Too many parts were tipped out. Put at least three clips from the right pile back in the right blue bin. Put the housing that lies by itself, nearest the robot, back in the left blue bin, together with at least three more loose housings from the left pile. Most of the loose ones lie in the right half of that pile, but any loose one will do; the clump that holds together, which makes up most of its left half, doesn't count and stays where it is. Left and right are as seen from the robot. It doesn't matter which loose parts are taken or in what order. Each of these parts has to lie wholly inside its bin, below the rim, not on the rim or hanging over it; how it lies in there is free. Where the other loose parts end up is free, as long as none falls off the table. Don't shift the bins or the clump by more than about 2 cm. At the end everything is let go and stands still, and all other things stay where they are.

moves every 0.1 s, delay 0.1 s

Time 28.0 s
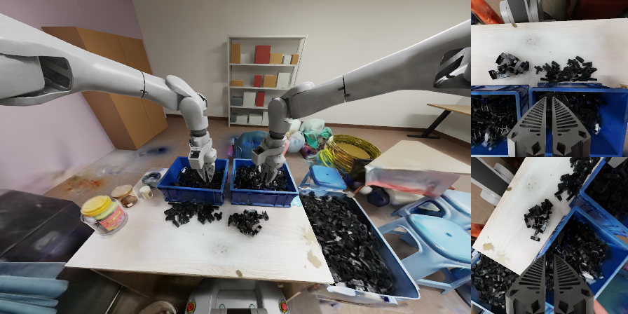C536 R540612358499600504446496584018e603500304 L472613358502600503400502508012e426487303 E500536

R500511508500492501490 L501511509501500500490
R500512508500491501490 L500512509
R500512508500492500490 L501512509
R500512506500492500490 L501513508
R499513505500492500490 L500515506501500499490
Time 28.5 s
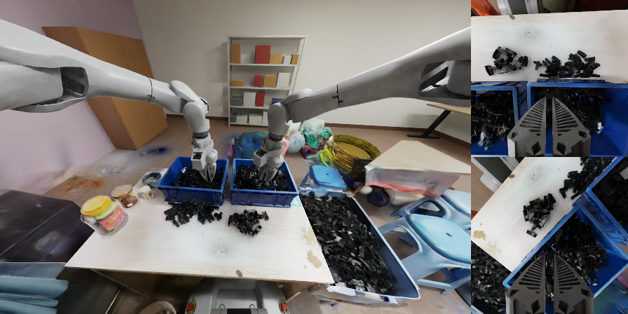C536 R541617364498600505433495574018e603504306 L472618363502600504400502507012e429491306 E500536

R499511504500494500490 L500514505
R499511503500495501490 L500514505
R499513503500494501490 L500516505
R499512502500494501490e496502503 L500515504
R498512502500494500490e495502503 L501515504
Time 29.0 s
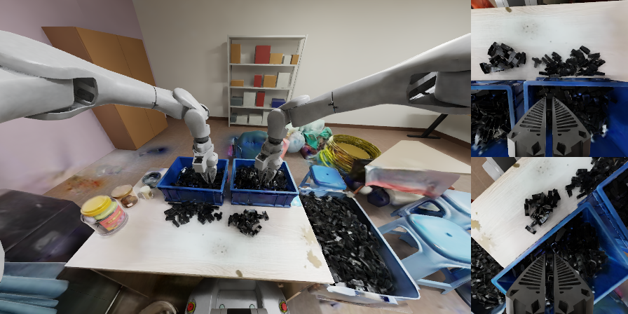C536 R541622366497600505426495567018e602507307 L472624365503600505400503507012e429494308 E500536

R497510504500493500490 L501515506
R497510504500494501490 L500514505501500499490
R496511503501494501490 L500515504e497511503
R497512503501494501490 L500516504
R498511501500495501490 L499516503
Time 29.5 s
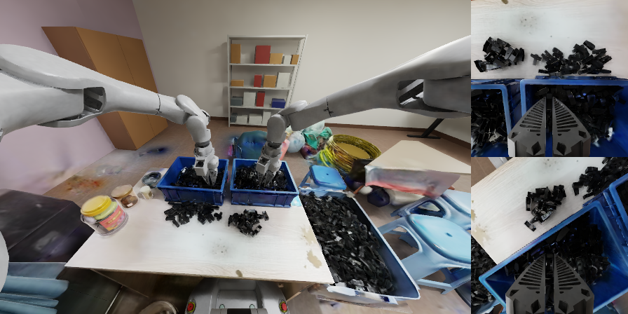C536 R541627368497600506419494558018e601509308 L473630367504600506400504508012e430499310 E500536

R499511501500495500490 L500515503
R499512502500494500490 L500515504
R498509501500496501524 L500510503501500500524
R498505499500499501524 L500505502501500500524
R498502499500500500521 L500503501501500500520
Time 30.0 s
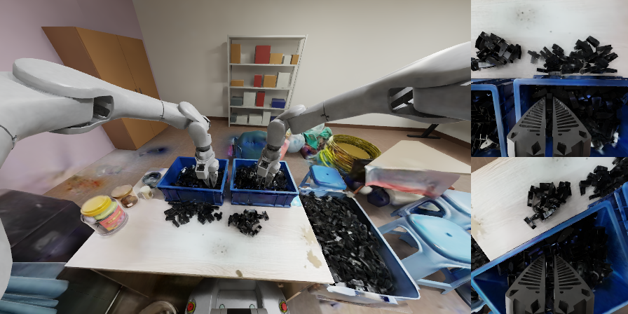C536 R541630369496600506415493552028e600511309 L472634368504600506400504507023e431502311 E500536

R499502499 L500502501
L500502501
L499502502
L500501501
R499493497 L499491498
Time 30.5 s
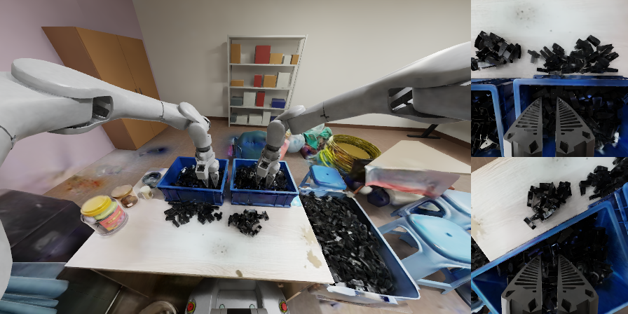C536 R541630369496600506415494552039e600511309 L473635369504600507400504508033e430501311 E500536

R499485495 L499481494
R499473489 L499465488
R498465483 L498456483
R497462471 L496457472
R498463461 L495463462
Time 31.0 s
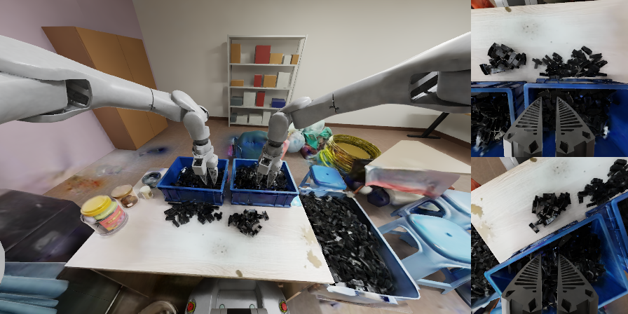C536 R540619360497600506415494552039e604504305 L472620360504600506400503508033e425493306 E500536

R498477475e515487486 L497478475e477488482
R499489493e507498494 L499490493e489498493
R499498501
L500501498
hold
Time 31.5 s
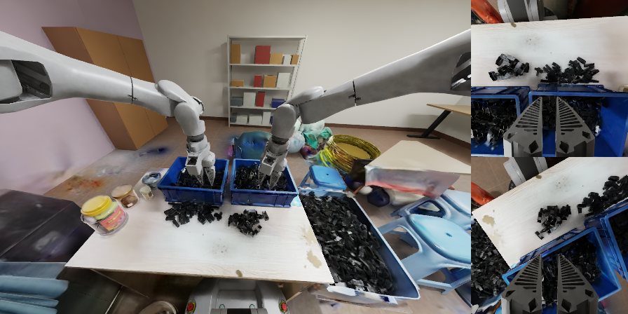C536 R540614354496600506415493552039e608500301 L471614355504600508400503508033e418489300 E500536

hold
R498503496499500500487 L502503496499497500492
R497507492499501500487 L503505494499493500492
R497509489499501500492 L503507493499491500495
R497507491 L502505495499494500500
R497509490499502500500 L502504495499494500500
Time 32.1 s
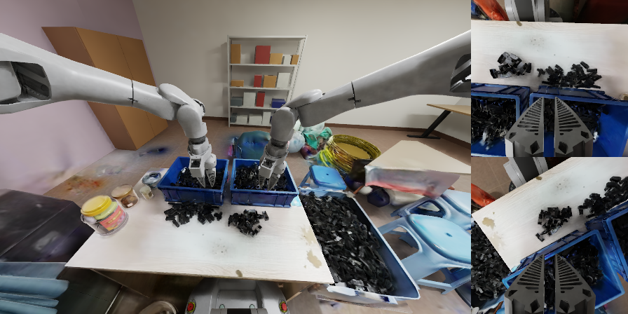C536 R539615351497600506415494553025e608500301 L473616352504600507400504499025e418489300 E500536

R497510489 L502505493499493500500
R497512487 L503506493499492500500e504494500
R497510488498502500500 L503505494500492500500e506492500
R497510488 L506502497501493500500
R496511487499502500500 L506503496500492500500
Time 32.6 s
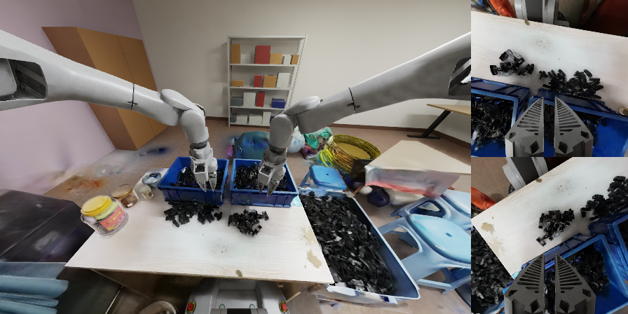C536 R538620347497600505417495555025e608501302 L475619349503600506401504485025e419487300 E500536

R497512486 L504505494499492500500
R498510487498502500500 L502505494499493501500
R497510487498502500500 L502505493499492501500
R496511487 L503506492499492500500
R496511486498502500500 L503507492499492500500e506495501
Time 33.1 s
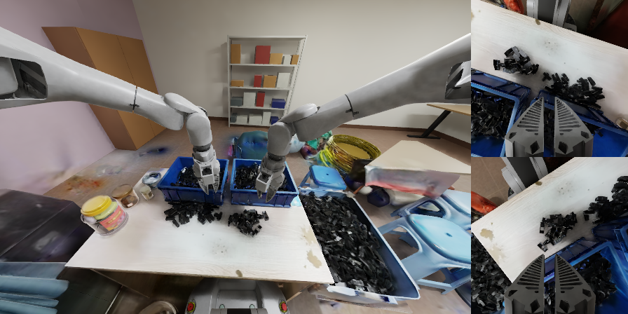C536 R537624342498600505418495557025e607502302 L477620346502600506404504473025e420487300 E500536

R498510487498502500500 L503507493499493500500e507495502
R497510488499502500500 L505503497500493500500
R497511487499502500500 L504504495500492500500
R497512485498502500500 L504505494500491500500
R498511487498502500500 L504505494500492500500
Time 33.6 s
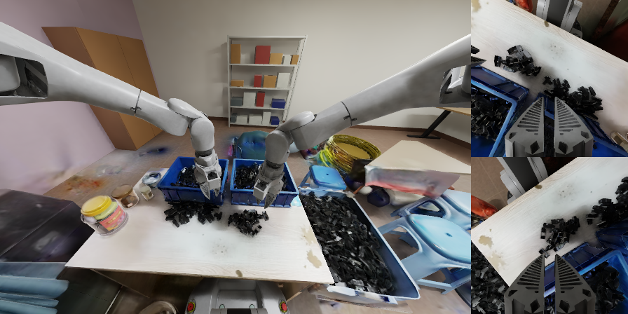C536 R535628337498600504419496559025e606503303 L479623343501600505409503459025e421486301 E500536

R498511487 L504506495499493500500
R498511486498502499500 L505507494499493500500
R498512485498503499500 L506507494499492500500
R497510488 L505506495500493499500
R495509488 L504507496500493499500
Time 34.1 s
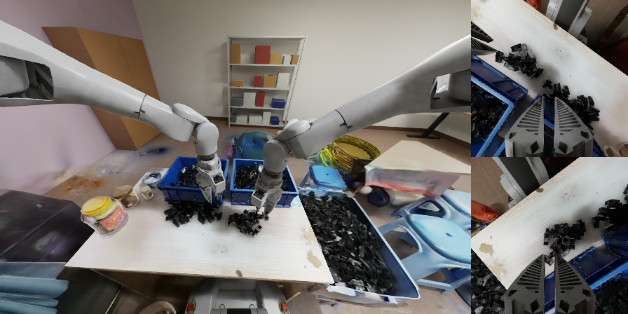C536 R535633331499600502421498561025e605505305 L481626340500600504415502447025e423487302 E500536

R495509488499502500500 L504508495499491500500
R495510487 L504508495499491500500
R496510488498502500500e499510503 L504507496500493500500
R497509490e500510503 L504510496499491500500
R499509492 L504512495499490500500
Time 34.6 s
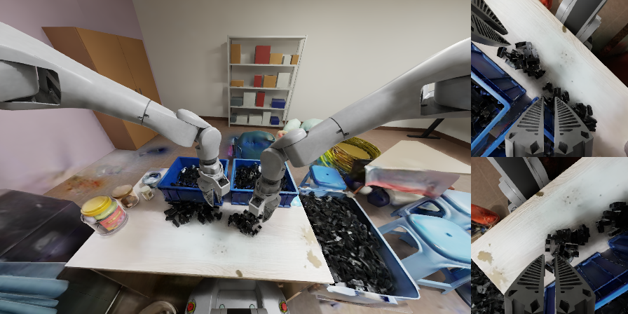C536 R533637326499600501422499563025e603508306 L482629337500600503424502435025e424489303 E500536

R498508494 L503514495499490500500
R498506497 L503510497500493500500
R499504498 L502510498500494500500
R499503500 L502510498499493499500
R499504500 L502510498499493499500
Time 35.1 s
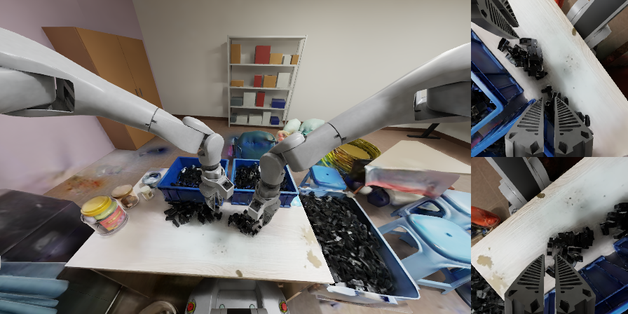C536 R533640324499600500423499564025e603510307 L484634336500600502434501425025e426492306 E500536

R499504500 L501509501500494500500
R500503501 L501509501500494500500
R500503501 L502508500500495500500
R500503501 L501506501500496500500
R500503501 L501506501500497500500
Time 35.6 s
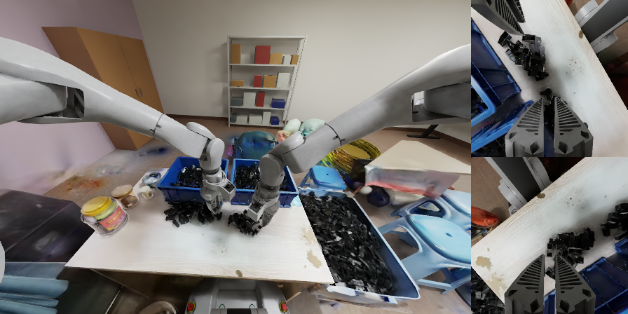C536 R532641323499600500423499563025e603511307 L484638335500600501442501418025e426496307 E500536

R501502501 L501506502500497500500
R501502501 L501506502500497500500
R501503501 L500505502500497500500
R501503501500501500500 L500505501500497499500
R500502501 L501504502500497499500
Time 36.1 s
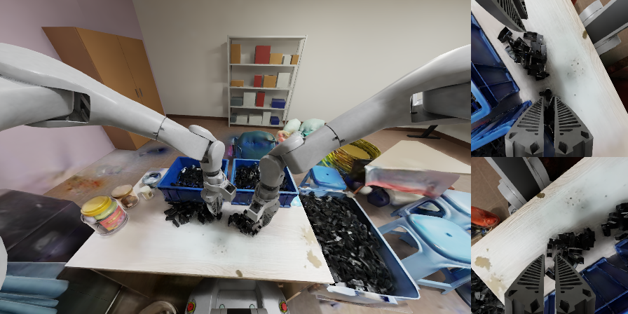C536 R532641324499600500423499564025e602511307 L484640335500600501446500416025e427497308 E500536

R500502501 L501504502
L501503502500498500500
L500503502
R500502499 L500503502500498500500
L500504502500497500500
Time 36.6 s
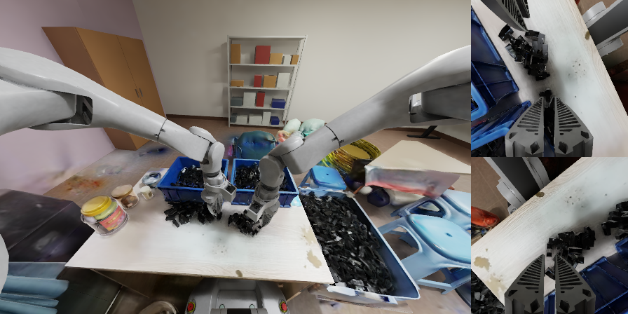C536 R532642324499600501423499564025e602511307 L484641335500600500449500414025e427499309 E500536

L501504502
L501504502500498500500
R501502500 L501503502
L501503502500498500500
R500502500 L501503502
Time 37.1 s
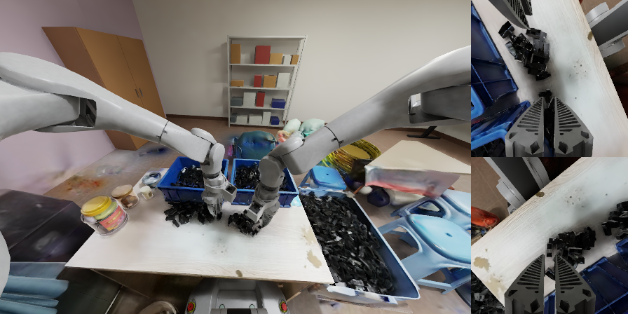C536 R532642324499600501423499564025e602512308 L484643335500600500452499413025e427500309 E500536

L500503502501498500500
L500502502
hold
hold
hold
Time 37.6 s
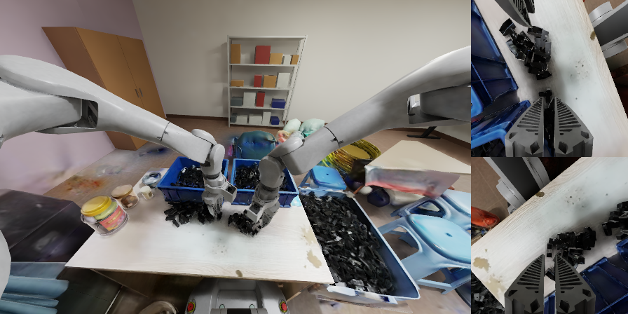C536 R532642324499600500423499564025e602512308 L484644335499600500453500412025e428501310 E500536

hold
R500505500 L501505501
R500510500 L501508501
R500513500 L500510502500499499500
R500513501500501499500 L500511503
R500513501 L499511502
R499513501 L499511501
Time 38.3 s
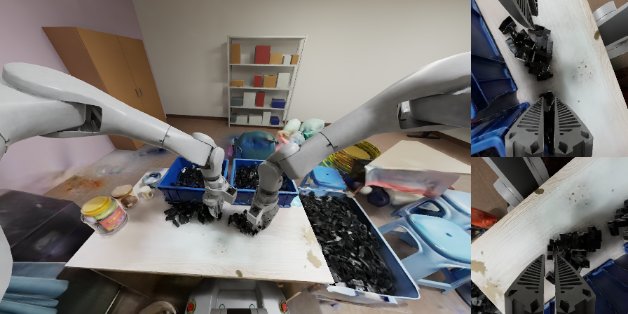C536 R533647323500600500424500565025e601515309 L485647335501600500455500411025e428503310 E500536

R499513501 L499511501
R500513502 L499512502
R500511502 L499510502
R499509502 L500508502
R499505501501499500474 L500504502500501500474
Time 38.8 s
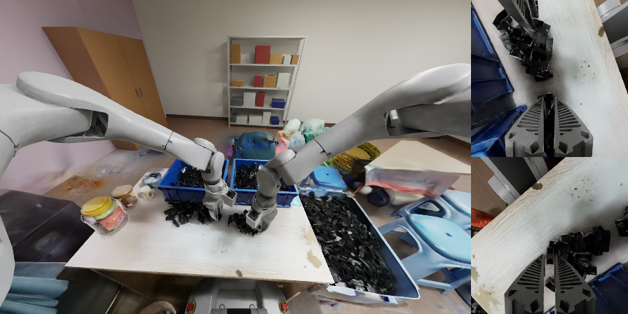C536 R532653323500600500424500565025e600519310 L485651335501600500455500411025e428506311 E500536

R500502502501499500475 L499502502500501500474
R500500502500499500482 L499502502500501501488
R500500502500499500482 L498502501500500501488
R500500501500499500482 L498501501500500501488
R501492501 L498493501
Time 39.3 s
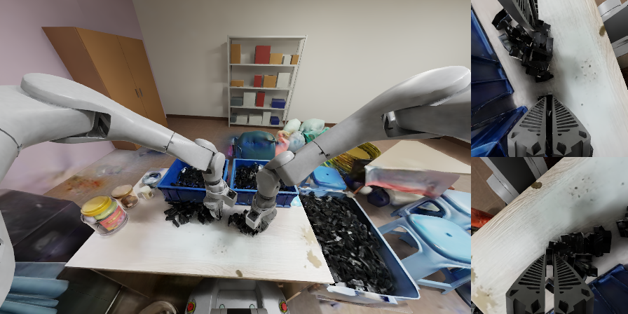C536 R532654323500600500424500565018e599519310 L485652335500600500454500411013e429506311 E500536

R501484501 L498485501
R499471505 L495472502
R496462508 L492464504
R493457520e507482494 L483462506
R492457529e505485495 L476463506e471479479
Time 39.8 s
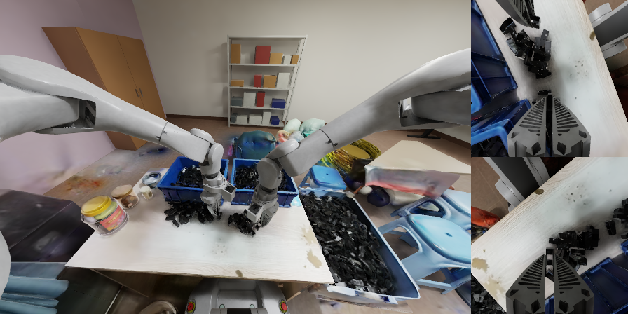C536 R532643325501600499424501565018e601513309 L482642335500600499454499411013e425500308 E500536

R493459535 L470465507e468481476
R492459536 L470466508
R494474521 L481479507
R497490508 L494491506
R499497499 L498498502
